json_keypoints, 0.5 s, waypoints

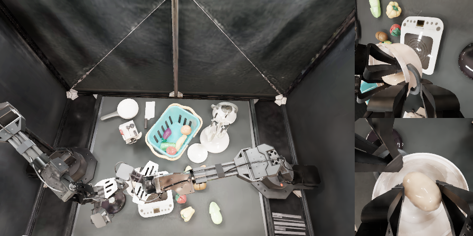R -76 128 166, 15 48 -87, 96 -29 1, 50. L -98 175 183, 19 -54 -82, -27 77 -57, 24. Camera -209 -29 1013, 44 1 -90, 3 -100 0
{"right": {"points": [-94.0, 70.5, 270.3, -109.3, 137.8, 166.0, -41.9, 117.3, 166.7]}, "left": {"points": [-121.2, 239.6, 281.4, -104.1, 191.7, 170.6, -92.4, 158.0, 195.5]}}

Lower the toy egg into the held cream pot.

{"right": {"points": [-89.1, 67.8, 282.2, -111.6, 139.9, 179.7, -30.1, 114.1, 179.2]}, "left": {"points": [-121.6, 239.5, 281.7, -100.5, 182.4, 177.8, -95.2, 166.9, 189.3]}}
